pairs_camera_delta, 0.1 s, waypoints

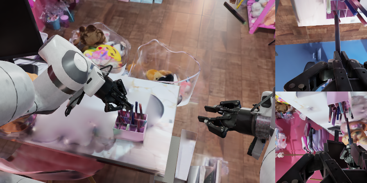R 216 72 801, -71 -9 69, -58 63 -52, 45. L -34 53 877, 63 54 56, 23 -82 53, 9. Camera 969, 0 -62 -79

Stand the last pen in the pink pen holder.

R: position x=-3 y=+1 z=-6 rotation rx=-0.3 ry=+0.4 rz=+1.7 | L: position x=+8 y=-1 z=-5 rotation rx=-1.1 ry=+1.2 rz=+0.1 grip=-8
